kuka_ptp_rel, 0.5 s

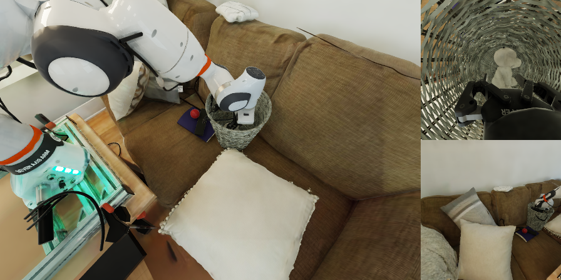R joints -33 77 7 -70 -5 137 68, 586 -294 53, -11 13 -99, 99 -8 -12, 82. Camera 222 -531 719, 31 39 -87, 65 -75 -10

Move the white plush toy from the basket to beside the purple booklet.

PTP_REL {A1 0.57, A2 7.44, A3 -0.06, A4 8.87, A5 0.10, A6 -1.53, A7 -0.59}
GRIP(77.5)
